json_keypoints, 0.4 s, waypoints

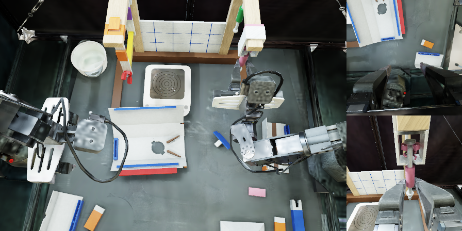R 167 -125 280, 100 3 -2, 3 -100 -1, 15. L -60 240 279, -1 -15 -99, -100 0 1, 57. Camera -183 23 836, 36 2 -93, 5 -100 0
{"right": {"points": [47.0, -128.5, 282.5, 166.5, -107.6, 279.7, 167.4, -142.9, 279.5]}, "left": {"points": [-58.1, 257.7, 397.6, -98.4, 239.8, 279.5, -21.0, 239.7, 278.5]}}

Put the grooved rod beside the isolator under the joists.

{"right": {"points": [46.7, -127.8, 280.2, 166.1, -101.1, 277.4, 167.1, -149.1, 277.3]}, "left": {"points": [-58.2, 257.7, 397.6, -98.9, 239.7, 279.5, -20.6, 239.6, 278.5]}}
